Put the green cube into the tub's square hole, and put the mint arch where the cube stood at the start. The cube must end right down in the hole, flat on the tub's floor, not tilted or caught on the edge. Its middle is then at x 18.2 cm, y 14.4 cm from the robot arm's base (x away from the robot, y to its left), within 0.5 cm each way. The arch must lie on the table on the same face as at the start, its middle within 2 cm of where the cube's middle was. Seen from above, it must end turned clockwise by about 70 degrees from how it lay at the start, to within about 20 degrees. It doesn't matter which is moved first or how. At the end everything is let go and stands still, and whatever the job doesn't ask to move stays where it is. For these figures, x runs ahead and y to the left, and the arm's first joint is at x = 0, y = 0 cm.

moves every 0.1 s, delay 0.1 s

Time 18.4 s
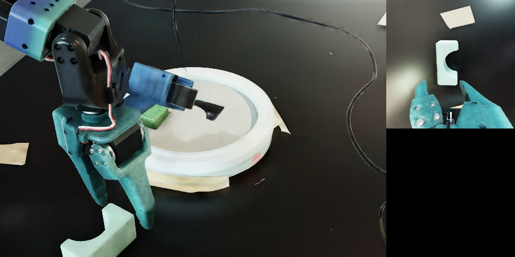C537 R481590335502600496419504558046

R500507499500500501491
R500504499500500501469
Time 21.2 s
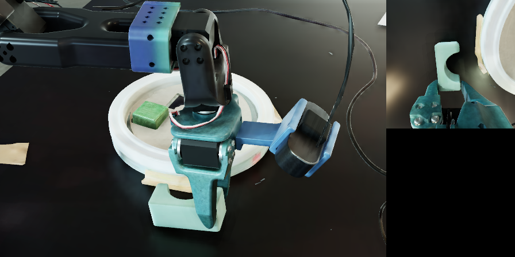C537 R503590335509599495533502594028

R500501503
R499501503
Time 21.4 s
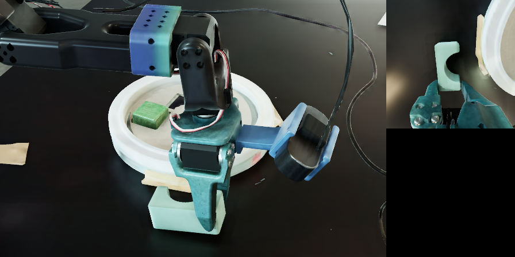C537 R503591335509599495533502594028

R499500503
R500500503
R500500503
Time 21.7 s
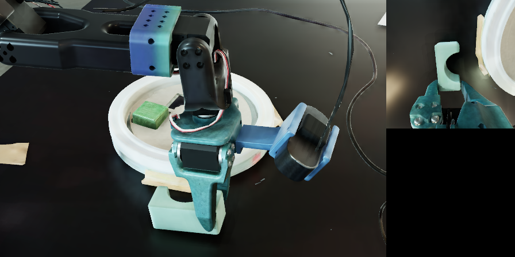C537 R503591336509599495533502594028

R500500503
R500500502
hold
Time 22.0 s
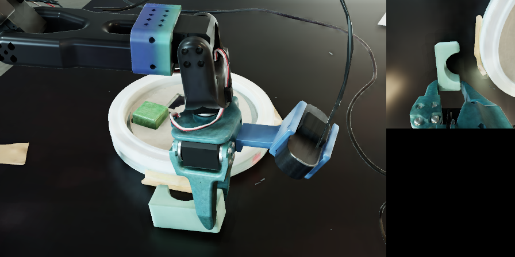C537 R503591336509599495533502595028

hold
R500500501500500501514
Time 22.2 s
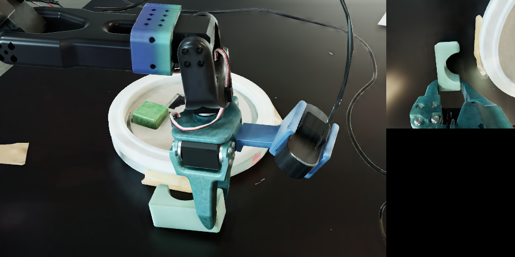C537 R503591336509599495532502595028

R501500502500500500511
R501499503500500500515
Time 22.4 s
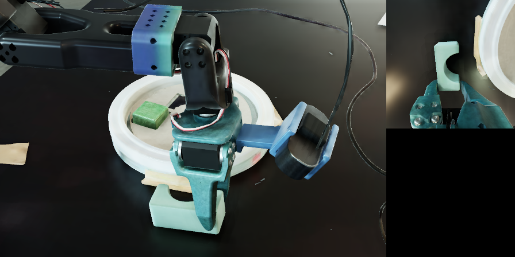C537 R503591336508600495532502595034

R501496503500500500508
R502485502500499498505
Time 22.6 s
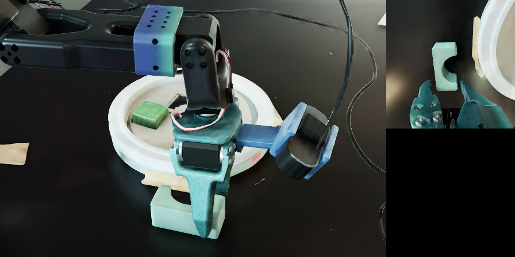C537 R503591337508600495532502595042

R502475501499499495500
R494468501499500496500
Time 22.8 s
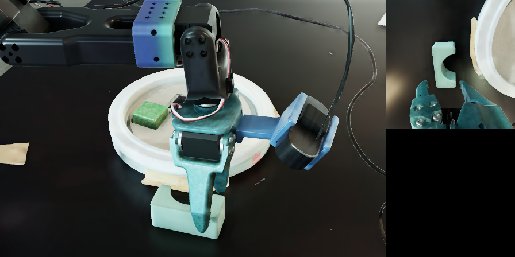C537 R503588337509600495532502595045

R486462502
R490477502
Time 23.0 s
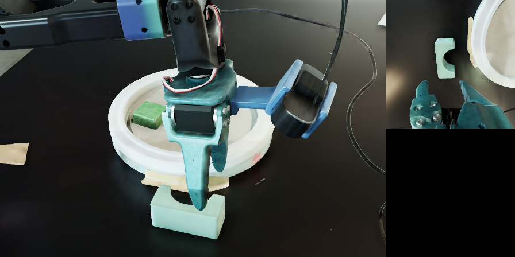C537 R502581338512599495532501595045

R498491501
hold
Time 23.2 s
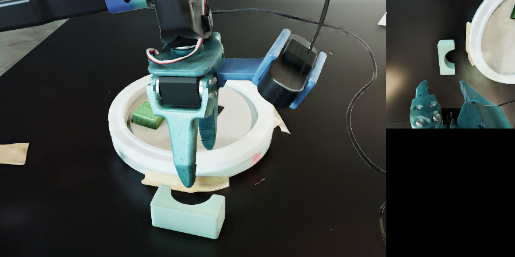C537 R501577338513599495532501595045

hold
hold
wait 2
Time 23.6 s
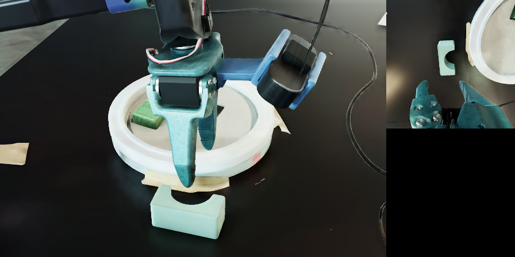C537 R501577338513599495532501595045

hold
hold
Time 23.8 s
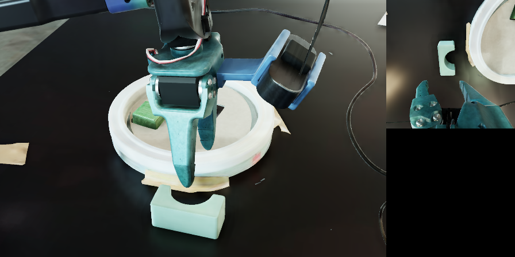C537 R500577338513599495532501595045

hold
hold
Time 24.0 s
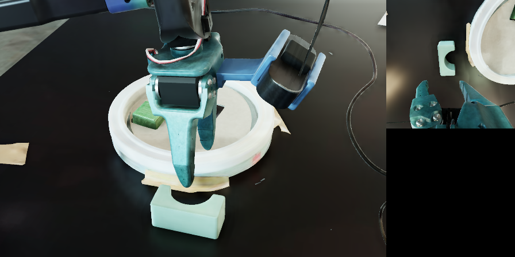C537 R500577338513599495532501595045

hold
hold
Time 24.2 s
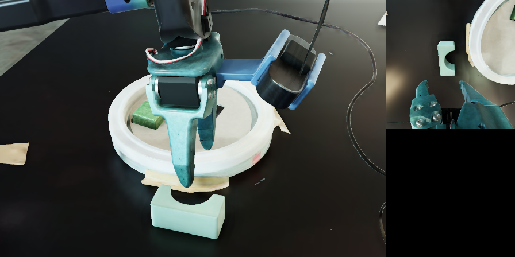C537 R500577338513599495532501595045

hold
hold
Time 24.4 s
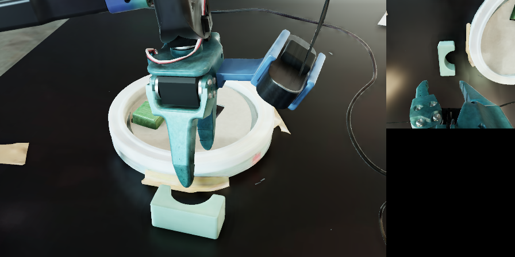C537 R500577338513599495532501595045

done
